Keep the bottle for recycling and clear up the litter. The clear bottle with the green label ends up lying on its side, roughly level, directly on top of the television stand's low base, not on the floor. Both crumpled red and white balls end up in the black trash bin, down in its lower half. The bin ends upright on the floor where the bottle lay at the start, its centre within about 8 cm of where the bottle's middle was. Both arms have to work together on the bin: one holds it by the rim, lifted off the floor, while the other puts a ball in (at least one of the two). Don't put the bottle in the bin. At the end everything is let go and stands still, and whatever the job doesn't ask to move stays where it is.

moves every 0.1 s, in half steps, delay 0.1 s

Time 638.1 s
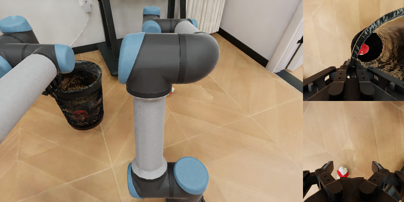C546 R499658459495599490418502558085 L404634391504600506547493588009

R592612551509512495500
R591612549509512495500
R588608545509510495500
R582602543508510497500
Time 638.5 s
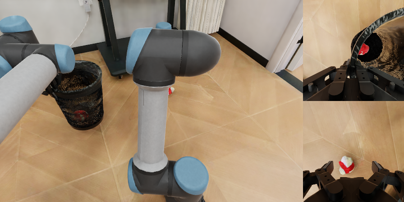C546 R515678469498600496423501564085 L404634391504600506547493588009

R566582535506508496500
R554564528505508498500
R529532514
R516514504
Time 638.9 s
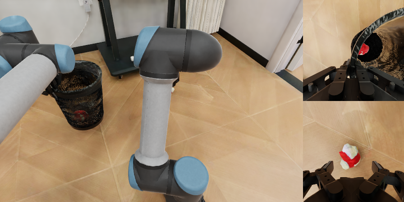C546 R526692475500600500426500568085 L404634391504600506547493588009

R503502497
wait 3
R498518488
R494536476
R494552478
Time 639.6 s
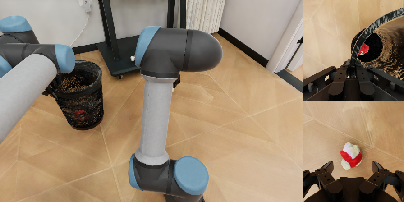C546 R527695474500600500427499568085 L404634391504600506547493588009

R494554487
R497554497
R497552497
R498534499
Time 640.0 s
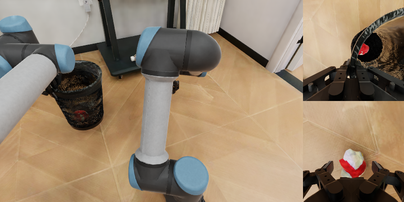C546 R526704472500600501427499568085 L404634391504600506547493588009

R498516499
hold
hold
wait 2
R500500500500500500460
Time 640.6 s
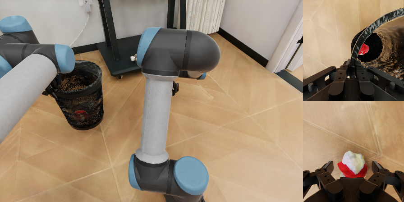C546 R526707472500600500427499568085 L404634391504600506547493588009

R500500500500500500460
R500500500500500500460
R500500500500500500460
R500500500500500500460
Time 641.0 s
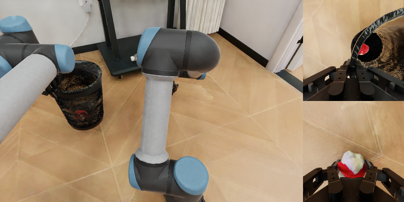C546 R526707472500600500427500568050 L404634391504600506547493588009

R500500500500500500460
R500500500500500500460
R500500500500500500460
R500468500 L526500517500506500491
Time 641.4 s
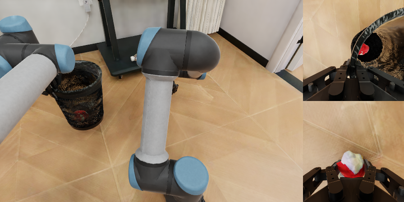C546 R526707472500600500427500568048 L404634391504600506547493588009

R498436499 L551500533500514500491
R494390498 L588500556500522500491
R491366496500500500490 L604500569500528500491
R483346493499498502490 L619500579500532500491
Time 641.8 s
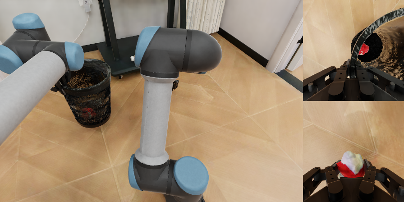C546 R525695471500600499427500568048 L414634397504600505555493583009

R478344491 L621500580500532500491
R476342490499500504490 L618502577500530500491
R477342489 L611502572500530500491
R475342488499500504490 L589502557500524500491
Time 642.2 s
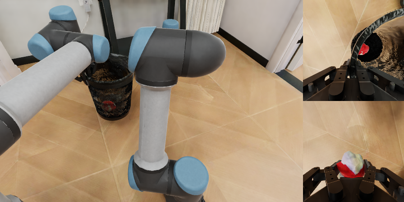C546 R521669468498600497427501568047 L435634411505600505570493571009

R473342487 L569502544500518500491
R475342488499498504490 L536502523500508500491
R475342486 L517502511
R470344484499500504490 L504502501
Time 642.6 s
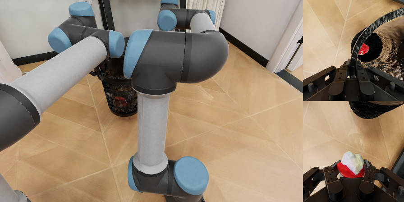C546 R517641466496600495426501567047 L446634418505600504577493563009

R464346482
R436364471499500504490
R415380460
R385422448499500504490
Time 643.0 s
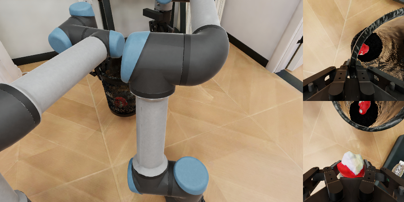C546 R508616462495600493426501567047 L446634418505600504577493563009

R371450445500500504490
R370500442499500504490
R378528443499500504490
R416572452
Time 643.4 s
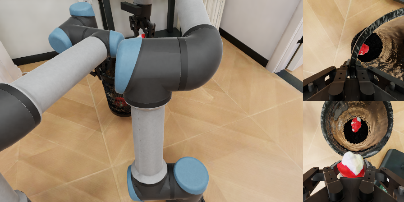C546 R486611452493599492426500567047 L446635419505600504577493563009

R446594464
R474612473
R477614476
R481614477
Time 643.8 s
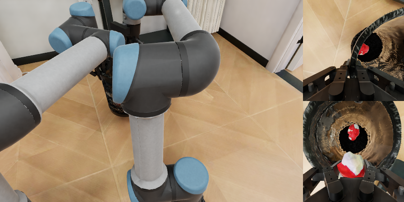C546 R476629446492599491426500568047 L446635419505600504577493563009

R483614478
R483614478
R483618478
R484608481
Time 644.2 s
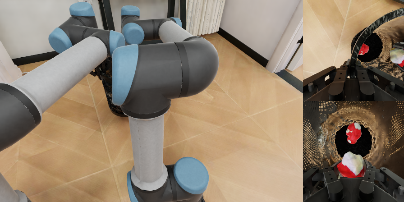C546 R473651442492599492426500568046 L446635419505600504577493563009

R486600482
R487584484
R487578484
R490564487
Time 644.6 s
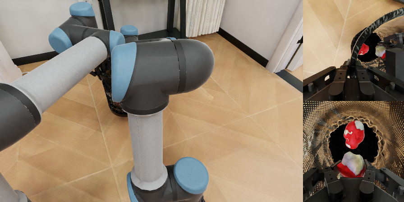C546 R471669439492599492426500568046 L446635419505600504577493563009

R492558488
R494534493500500500526
R495516496500500500526
R498502499499500502526
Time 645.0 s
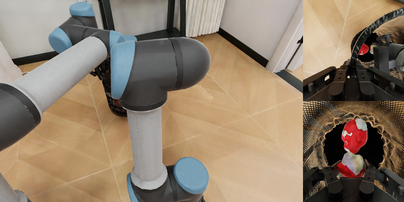C546 R469678438492599492426500568049 L446635419505600504577493563009

R500500500499500502520
R501500498500500500507
hold
hold
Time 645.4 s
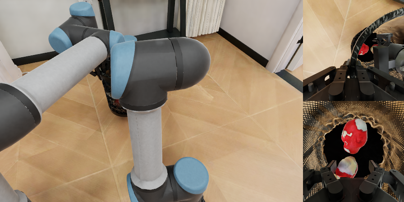C546 R469678437492599492426500568072 L446635419505600504577493563009

hold
hold
R504468506
R508438512
R514396518
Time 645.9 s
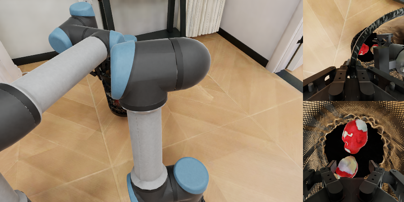C546 R470675438492599491426500567072 L446635419505600504577493563009

R517374522
R519354527
R519352527
R521350528
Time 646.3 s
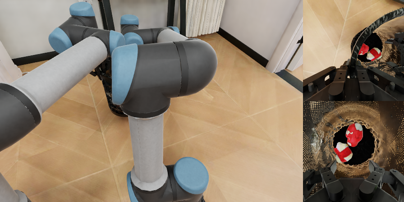C546 R472653441492599491426500567072 L446635419505600504577493563009

R521350528
R525350525502496501500
R527352519504494501500
R548392487507468503500
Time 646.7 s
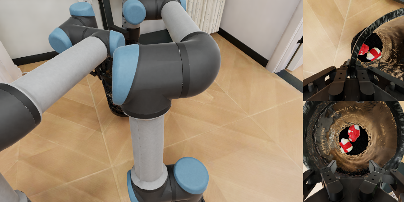C546 R476627445492599491425500567072 L446635419505600504577493563009

R567428455513446505500
R580472428517426507500
R579494426517428507500
R555536442513446505500
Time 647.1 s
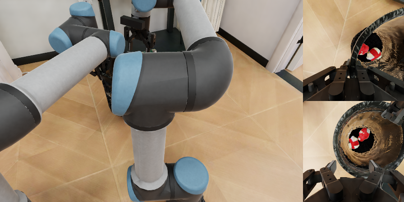C546 R488616437491599495407493537072 L446635419505600504577493563009

R535562460509466504500
R512580481504486501485
R506578491502494501485
R498572499500500500486
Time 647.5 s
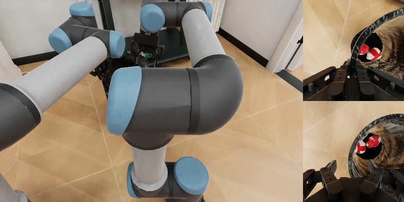C546 R494627430489599498402490516065 L446635419505600504577493563009

R498566499
R498540499
R498516499
hold
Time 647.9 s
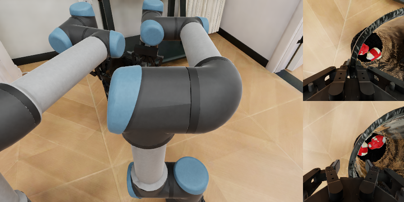C546 R494637430489599498402490516057 L446635419505600504577493563009

hold
R500502500500500500460
R502502501500500500460
R500502500500500500460
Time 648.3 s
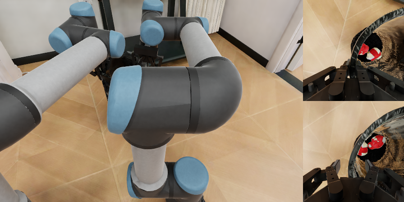C546 R494637430489599498402490516048 L446635419505600504577493563009

R500502500500500500460
R500502500500500500475 L500504500500500500540
R500502500500500500485 L500508500500500500540
R500500500500500500489 L500484500500500500540
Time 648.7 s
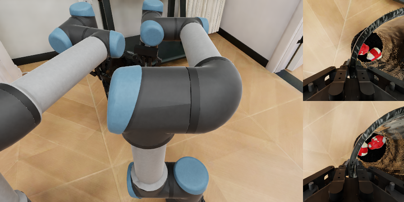C546 R494637430489599498402490517011 L446635419505600504577493563014

R500500500500500500490 L501458498500500500540
R500500500500500500490 L501422498500500500528
L499402497500500500515
R525500508 L499396497500500500528
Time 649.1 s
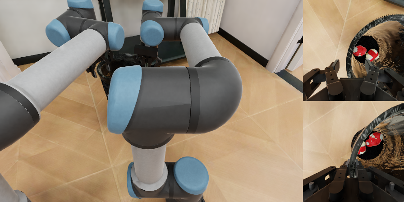C546 R494637430489599498402490517010 L446626419506600505577493563059

R549502513500502500490 L499400497500500500525
R588502522500506500490 L497422497500500500525
R612502527500510500490 L497440497499500502516
R637502535501510498490 L499472497
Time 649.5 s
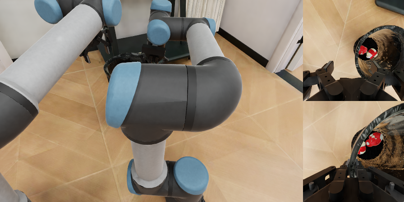C546 R504637432489599498402490519010 L446608419506600505577492563083

R644502537501510498490 L498490499
R648500539501510496490 L498504499
R648500539503512499490 L498504499
R650498540503512497490 L498504499
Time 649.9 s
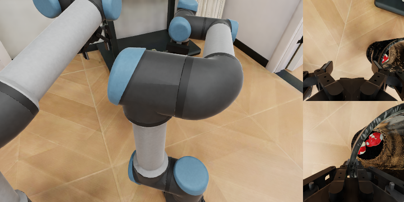C546 R530639438490600499404491525010 L446606419505600505577493563085

R651498542503512499490 L498504499
R651496542501510496490
R650498540501510498490
R650498540501510496490
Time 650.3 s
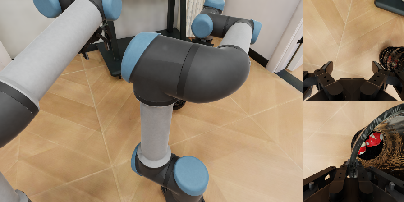C546 R557640445491600500405491531010 L446606419505600505577493563085

R650498540503512497490
R652498540503510497490
R652498539503510499490
R652498540501510498490
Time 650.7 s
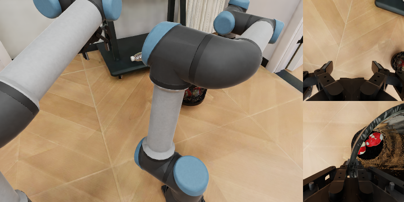C546 R584640452492600502408492538010 L446606419505600505577493563085

R650498540501512498490
R642498537501512496490
R637500535503510497490
R610498526501508498490
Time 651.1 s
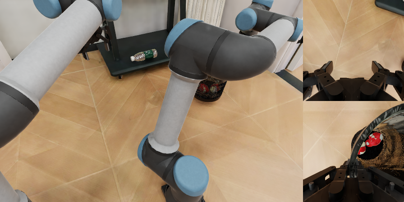C546 R610641459493600503410493544010 L446606419505600504577493563085

R586498521
R545496511
R522496504
R504494500
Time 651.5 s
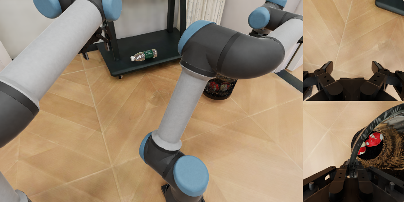C546 R623641462493600503412493546010 L446606419505600504577493563085

R504494500
R504494501
R504494501
R502496501
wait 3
R503514503506502502490
R506532507509502506490
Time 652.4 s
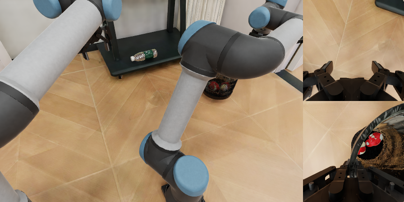C546 R624641463494600503412493546010 L446606419505600504577493563085

R505542509509500506490
R503540508507500505490
R500534504
R500528500
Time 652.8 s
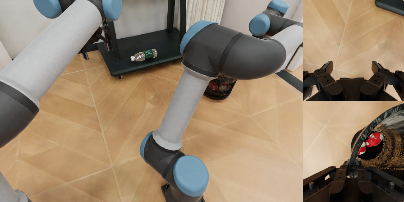C546 R625647464491599508412488546010 L446606419505600504577493563085

R498524499
R498524499
R496528500499500502514
R496532500499500502508
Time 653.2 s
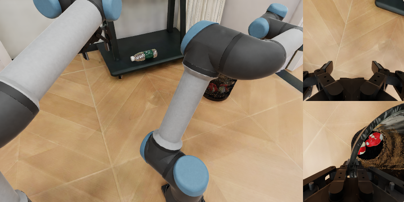C546 R625650464491599509412488546010 L446606419505600504577493563085

R496528500499498502540
R496522500499498502540
R494514500499500502540
R494512500499500502532
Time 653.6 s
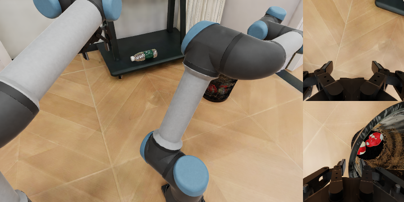C546 R625653464491599509412488546039 L446606419505600504577493563085

R494510500499500502519
R496508500499500502507
R496508500
R496506500
